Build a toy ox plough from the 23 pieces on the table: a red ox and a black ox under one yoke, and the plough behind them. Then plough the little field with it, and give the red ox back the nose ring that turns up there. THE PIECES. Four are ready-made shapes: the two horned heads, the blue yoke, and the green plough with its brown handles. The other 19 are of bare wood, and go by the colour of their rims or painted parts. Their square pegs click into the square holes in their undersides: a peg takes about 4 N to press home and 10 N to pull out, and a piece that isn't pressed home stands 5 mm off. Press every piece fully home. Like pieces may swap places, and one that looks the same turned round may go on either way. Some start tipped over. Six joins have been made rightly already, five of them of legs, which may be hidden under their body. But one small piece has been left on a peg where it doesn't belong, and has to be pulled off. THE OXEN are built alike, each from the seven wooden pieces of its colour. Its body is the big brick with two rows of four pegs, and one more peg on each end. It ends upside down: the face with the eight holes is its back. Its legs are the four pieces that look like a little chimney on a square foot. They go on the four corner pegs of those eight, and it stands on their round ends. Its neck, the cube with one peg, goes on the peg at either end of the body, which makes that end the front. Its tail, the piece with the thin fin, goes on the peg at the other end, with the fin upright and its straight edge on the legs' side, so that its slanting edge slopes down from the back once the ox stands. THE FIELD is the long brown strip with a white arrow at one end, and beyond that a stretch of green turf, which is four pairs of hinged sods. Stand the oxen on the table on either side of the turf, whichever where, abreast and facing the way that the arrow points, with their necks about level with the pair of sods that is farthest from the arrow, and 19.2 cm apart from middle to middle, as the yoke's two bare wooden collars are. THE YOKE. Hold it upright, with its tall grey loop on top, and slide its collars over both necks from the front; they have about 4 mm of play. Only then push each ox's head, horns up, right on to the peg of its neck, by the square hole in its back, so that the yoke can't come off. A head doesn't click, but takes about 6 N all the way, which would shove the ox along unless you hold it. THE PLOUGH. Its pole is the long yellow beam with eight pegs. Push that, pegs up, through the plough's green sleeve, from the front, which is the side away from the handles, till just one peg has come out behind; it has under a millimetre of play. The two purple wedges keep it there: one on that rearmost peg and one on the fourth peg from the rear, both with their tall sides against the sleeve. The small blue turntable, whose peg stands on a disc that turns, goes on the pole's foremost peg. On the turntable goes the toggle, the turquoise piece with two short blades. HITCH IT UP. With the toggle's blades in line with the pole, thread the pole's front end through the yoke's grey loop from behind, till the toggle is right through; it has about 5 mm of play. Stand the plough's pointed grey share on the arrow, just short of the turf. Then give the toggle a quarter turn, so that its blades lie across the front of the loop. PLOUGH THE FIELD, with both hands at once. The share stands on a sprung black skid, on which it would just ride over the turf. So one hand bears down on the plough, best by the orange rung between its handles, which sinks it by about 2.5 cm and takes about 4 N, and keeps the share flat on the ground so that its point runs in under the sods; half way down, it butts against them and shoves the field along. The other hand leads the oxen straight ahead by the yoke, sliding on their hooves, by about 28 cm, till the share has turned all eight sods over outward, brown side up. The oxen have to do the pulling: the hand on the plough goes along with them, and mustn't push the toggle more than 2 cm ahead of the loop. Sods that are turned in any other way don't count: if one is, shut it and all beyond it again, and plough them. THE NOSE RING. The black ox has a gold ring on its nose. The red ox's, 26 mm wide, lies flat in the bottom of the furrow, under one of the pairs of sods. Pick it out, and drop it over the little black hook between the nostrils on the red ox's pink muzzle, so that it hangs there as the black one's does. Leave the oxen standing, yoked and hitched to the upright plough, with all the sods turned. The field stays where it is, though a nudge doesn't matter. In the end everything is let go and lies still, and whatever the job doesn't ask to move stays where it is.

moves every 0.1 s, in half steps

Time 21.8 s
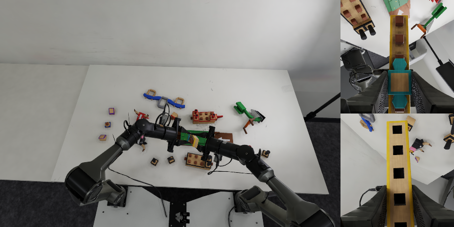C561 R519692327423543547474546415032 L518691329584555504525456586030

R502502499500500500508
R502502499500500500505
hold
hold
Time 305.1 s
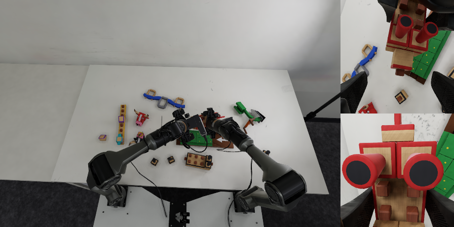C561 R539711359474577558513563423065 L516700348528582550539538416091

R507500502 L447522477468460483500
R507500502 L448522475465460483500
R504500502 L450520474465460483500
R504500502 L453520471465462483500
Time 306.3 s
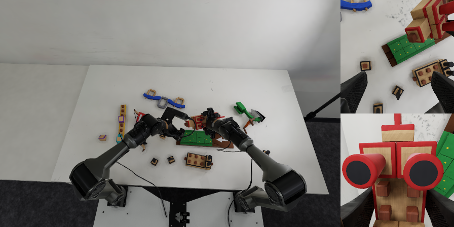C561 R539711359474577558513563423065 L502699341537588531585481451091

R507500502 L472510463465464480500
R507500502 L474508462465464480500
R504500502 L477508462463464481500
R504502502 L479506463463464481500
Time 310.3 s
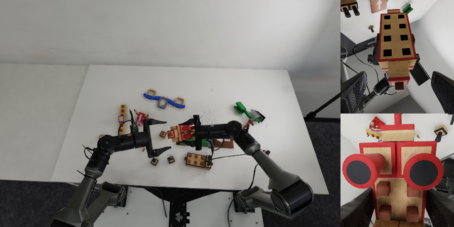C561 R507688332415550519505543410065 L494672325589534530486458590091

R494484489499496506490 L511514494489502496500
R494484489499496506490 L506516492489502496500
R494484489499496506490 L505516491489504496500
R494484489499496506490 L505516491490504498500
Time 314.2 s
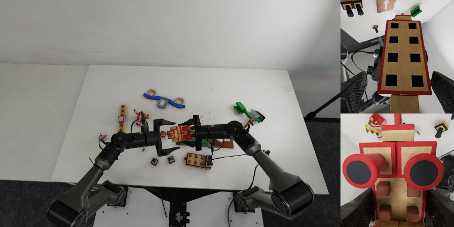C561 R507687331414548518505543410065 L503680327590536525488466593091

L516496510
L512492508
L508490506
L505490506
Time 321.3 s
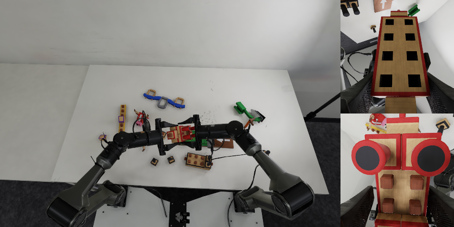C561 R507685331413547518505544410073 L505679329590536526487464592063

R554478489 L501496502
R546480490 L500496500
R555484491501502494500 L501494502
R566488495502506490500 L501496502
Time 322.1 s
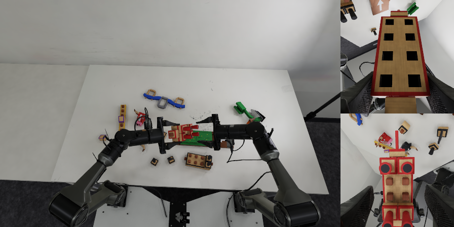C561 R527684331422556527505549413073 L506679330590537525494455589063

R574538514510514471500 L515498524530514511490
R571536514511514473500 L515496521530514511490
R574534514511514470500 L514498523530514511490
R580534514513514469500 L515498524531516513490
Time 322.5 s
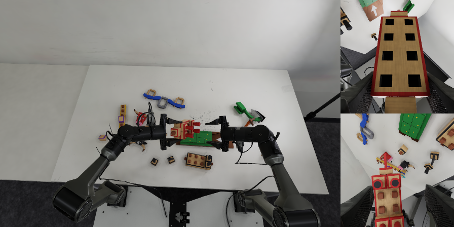C561 R538690332433566534508552415073 L508680334589538523504441581063

R577532514511514470500 L515500521530514511490
R551520512507510481500 L516502526534516513490
R526510510505508491500 L519502529538520515490
R512502508505506496500 L520504533542522517490
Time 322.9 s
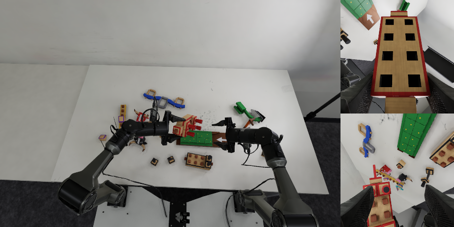C561 R545693333441571538510553416073 L511680338589541522516429568063

R509500508505504496500 L521506532544524515490
R508500509503504497500 L521508532544524515490
R508500509504504499500 L521508532544526515490
R508498509504504499500 L521508532544526515490
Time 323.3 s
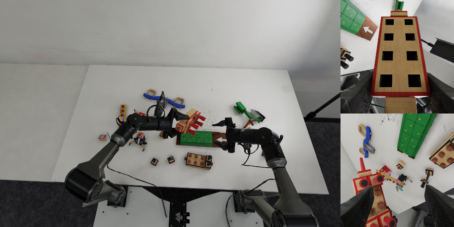C561 R546693333441571538510553416073 L514682343588544519531418547063

R506498508504504499500 L521510532544526515490
R505498509 L520512533546526514490
R505500509 L518514532546526514490
R505498509 L520516530544528513490
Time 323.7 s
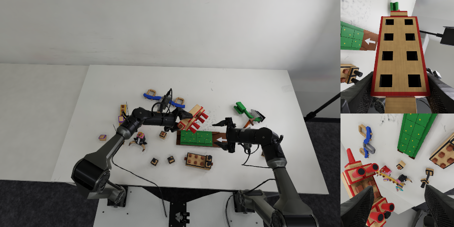C561 R546693333441571538510553416073 L517685347587546517542413525063

R505498509 L518516532544528513490
R505498509 L518516532544528513490
R505500509 L517516533544528513490
R505500509 L517518533544528513490
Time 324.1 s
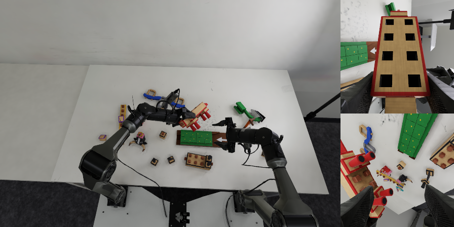C561 R546693333441571539510553416073 L521689352586549513550414495063

R505500506 L517520533543528511490
R504500505 L517522533543528511490
R504498505 L516522531543530511490
R504498505 L516522531543530511490
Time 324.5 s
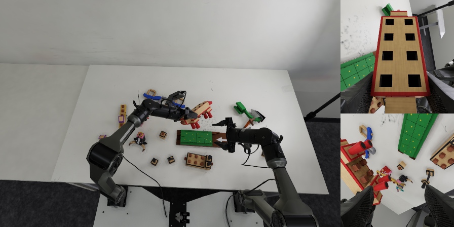C561 R546693333441571539510554416073 L524694357585552510552421468063

R504498505 L516524531545530510490
R504498505 L514526530543530508490
R504500505 L514526530543530508490
R502500506 L514526530542532510490
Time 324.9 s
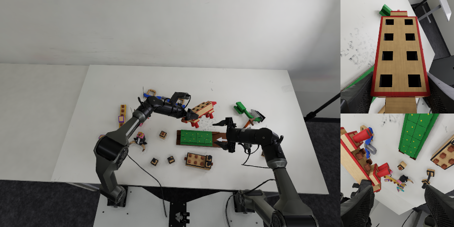C561 R546693333442571539509554416073 L526700361584554507548433443063

R501500504 L513528528542532510490
L513530528540532508490
L513530525542532507490
L512532527542532507490
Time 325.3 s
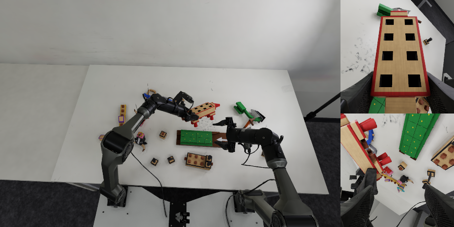C561 R546693334442571540509554417073 L528706364582557503538450422063

L512532527542534507490
L512532524539534506490
L512534524539534506490
L511536522538534505490
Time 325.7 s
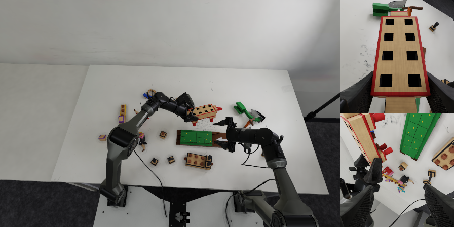C561 R546693334442571540509555417073 L530713368580560500523469408063

L511536522539534504490
L509538521539534504490
L508538522538534505490
L507538518534530503490
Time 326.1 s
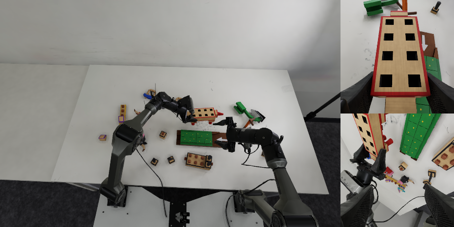C561 R546693334442571540509555417073 L531721370578562496505488401063

L506536513525526502490
L505528509520518502490
L504522507513510500490
L502516506507506499490
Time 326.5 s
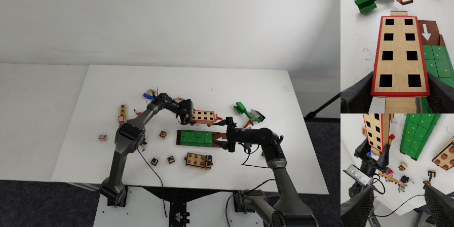C561 R547693334442571540509555417073 L531728371577563494494498400063

L502514506
L504514507
L504512507
L504512507
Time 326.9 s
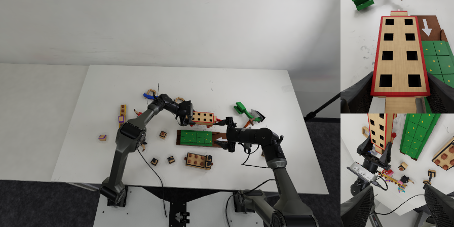C561 R547693334442571540509555417072 L531731371577564493492499400063

L505512506
L504506505
L504500505
L504496505
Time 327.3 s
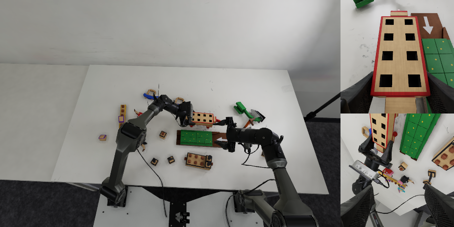C561 R547693334442571540509555417072 L531733371577564493492499400063

L504496505
L504496505
L504496505
L504496505
L504496505
L504496505
L503498503
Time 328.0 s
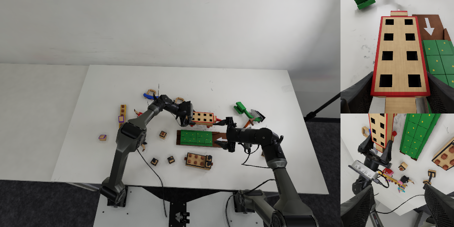C561 R547693334442571540509555417072 L531732372577563494493499400063

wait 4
L504502502
L505508503
L507512502
L507512502
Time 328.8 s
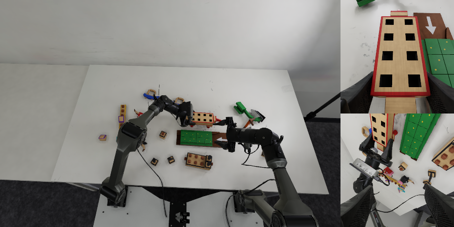C561 R547693334442571540509555417072 L531734372577563494494498400063

L507512502
L505506503
L504504502
L503504500
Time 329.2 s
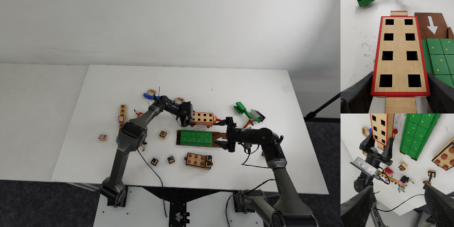C561 R547693334442571540509555417072 L532735373578563494494499400063

L503504500
L501504502
L501504502
L501504502
L503504500
L503504500
hold
L500504500
L500504500
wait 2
L500498500
L500494500
L503494497501502502490
L505494496503504500490
L505498496
L503502495
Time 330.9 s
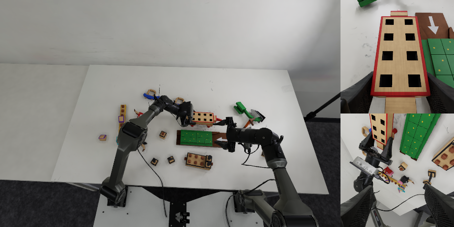C561 R547693334442571540509555417072 L532735373578563495494499400063

L503502495
L503504495
L503504495
L503502495
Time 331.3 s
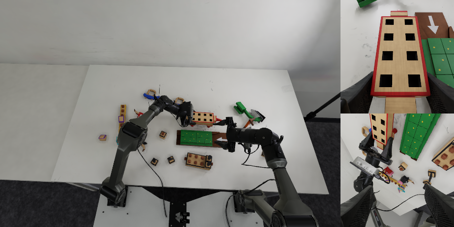C561 R547693334442571540509555417072 L532735373578563495493500400063

L503502495
L503504495
L503502495
L503502495
L503504495
L503502495
L503502495
L503502495
L503502495
L503502495
L503502495
L503502495498502501530
L503502495498502501530
L502502496498502501524
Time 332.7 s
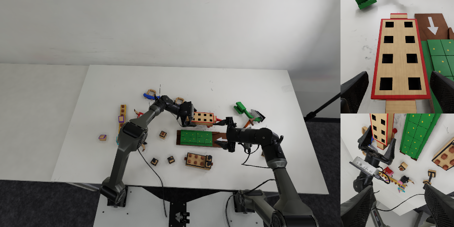C561 R547693334442571540509555417072 L533734373578562495492501400090

L497506497498500501505
L495508497
L495508497
L495508497
L495508497
L495508497
L495508497
L495508497
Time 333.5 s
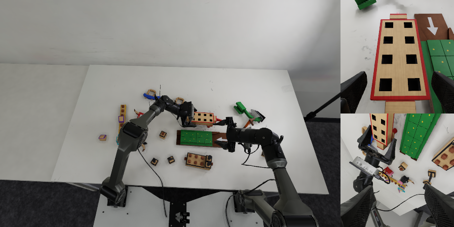C561 R547693334442571540509555417072 L533735373578562494492501400092

L496506498
L497504500
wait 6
L474480500
L453460503
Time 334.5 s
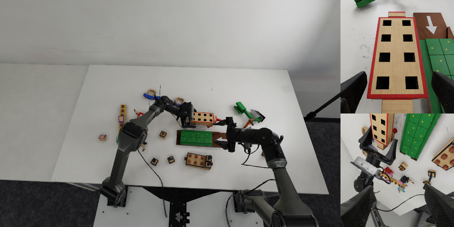C561 R547693334442571540509555417072 L532734372578563494492499400092

L444436486507504505468
L443418475514508507468
L448436450514512514482
L449458433512514521500
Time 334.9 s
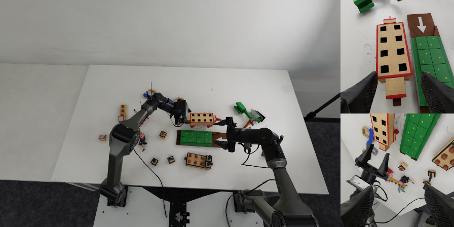C561 R547693334442571540509555417072 L523723368575566496489506401061

L453480427509516524500
L455494423509516526500
L452500423509516526500
L449504423509516526500
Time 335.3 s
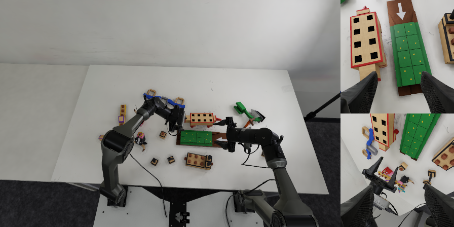C561 R547693334442571540509555417072 L514722355564576493479508402061

L464504447505510519500
L460504452507510518500
L454506447509510521500
L443508438510512525500
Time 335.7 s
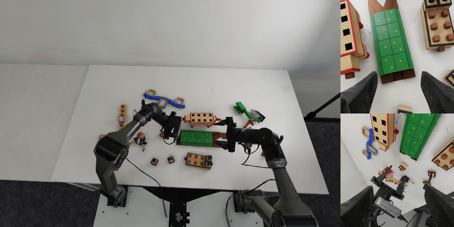C561 R547693334442571540509555417072 L507723346555583491472508404061

L459506454508510519500
L457506458508510519500
L449508454508510519500
L438512445511512522500
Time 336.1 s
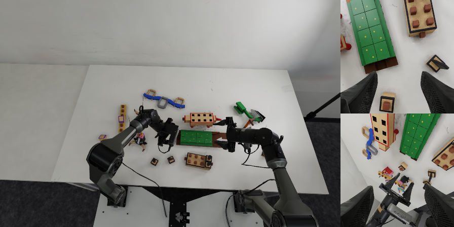C561 R547693334442571540509555417072 L499725337545589491465508407061

L454508460508510516500
L452510462510510518500
L446512457511512519500
L437514449511514522500
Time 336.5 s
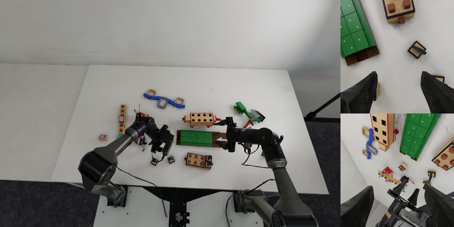C561 R547693334442571540509555417072 L490727329535593492458508410061

L452510464508510516500
L450514468508510516500
L449518467507512518500
L448520465505512519500
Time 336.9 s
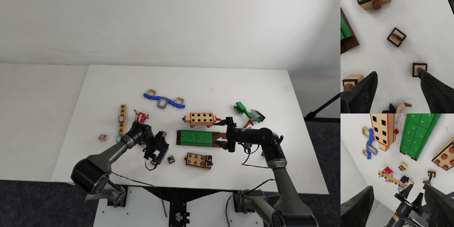C561 R547693334442571540509555417072 L482729322526596493452506413061

L453518471507510518500
L470510483506506511500
L478514489504504507500
L484518493502504506500
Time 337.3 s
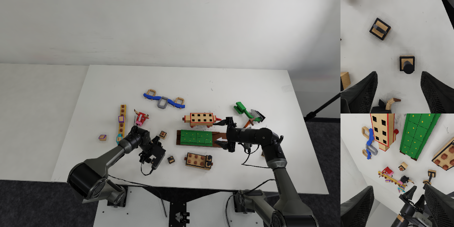C561 R547693334442571540509555417072 L476732318519598493448504414061

L486520493501504507500
L488518495501504507500
L489516496502504506500
L489518496501504507500
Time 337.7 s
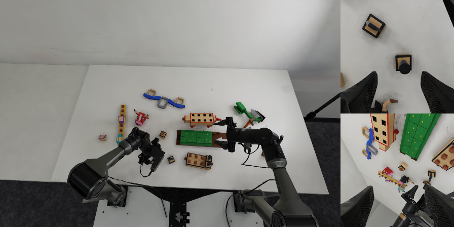C561 R547693334442571540509555417072 L475735317517598493447503415061

L491518495501504507500
L491518495499504506500
L492514496
L493510498
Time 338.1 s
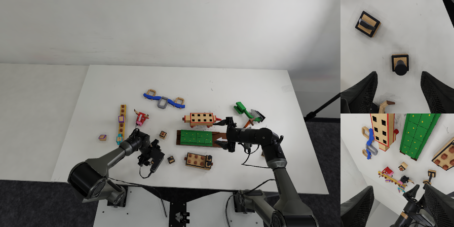C561 R547693334442571540509555417072 L474736316515598492446502416061

L496506501
L497504503
L497504503
L497504503
L497504503
L497504503
L497504503
L497504503
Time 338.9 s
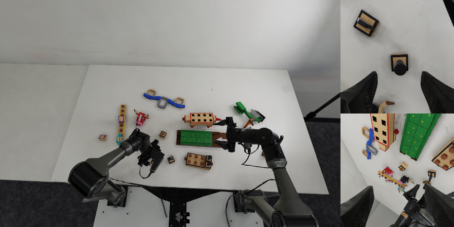C561 R547693334442571540509555417072 L474737316515599492446501416061

hold
hold
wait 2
L503516497501496502500
L508530494503492503500
